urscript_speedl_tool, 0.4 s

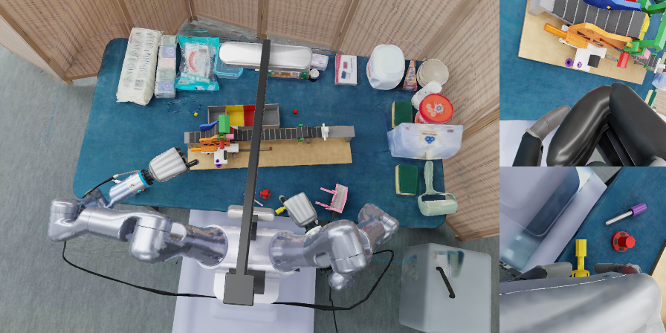R 133 1256 226, -38 92 13, -50 -32 80, 28, tips -12 99 118, -23 129 134, -28 81 85, -45 82 78, -63 85 73. L -192 1125 344, 59 78 20, 73 -62 28, 30, tips -4 91 121, 14 122 147, 16 84 79, 34 89 74, 51 87 66. Camera 1304, 0 96 29, 100 0 0

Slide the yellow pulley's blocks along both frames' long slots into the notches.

speedl(in_tool([0.014, -0.005, 0.048, 0.00, 0.00, 0.01]), a=5) # right
rq_move(172) # right
set_thumb([0.000, 0.000, 0.000]) # right
set_index([0.000, 0.000, 0.000]) # right
set_middle([0.000, 0.000, 0.000]) # right
set_ring([0.000, 0.000, 0.000]) # right
set_little([0.000, 0.000, 0.000]) # right
speedl(in_tool([0.000, 0.000, 0.000, 0.00, 0.00, 0.00]), a=5) # left
rq_move(168) # left
set_thumb([0.001, -0.001, 0.002]) # left
set_index([0.000, 0.000, 0.000]) # left
set_middle([0.000, 0.000, 0.000]) # left
set_ring([0.000, 0.000, 0.000]) # left
set_little([0.000, 0.000, 0.000]) # left
